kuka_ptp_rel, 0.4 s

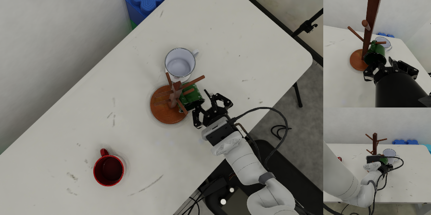R joints 78 113 136 -134 -126 -47 194, 509 -123 109, 85 -8 -52, 11 -94 33, 40. Camera 433 70 914, 13 -7 -99, -47 -88 0

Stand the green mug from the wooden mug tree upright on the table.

PTP_REL {A1 -0.03, A2 -0.05, A3 0.02, A4 0.03, A5 0.04, A6 -0.01, A7 -0.15}
GRIP(0.0)
